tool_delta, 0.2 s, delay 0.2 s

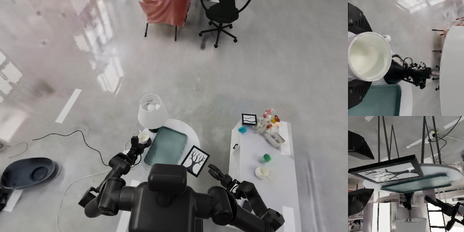R 273 1395 381, -66 32 68, -16 -94 30, 61. L -215 1386 612, 17 57 80, 98 1 -21, 81. Camera 1442, 1 86 50, 100 -1 0

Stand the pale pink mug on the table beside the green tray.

R504484507497502492499 L500500500500500500481
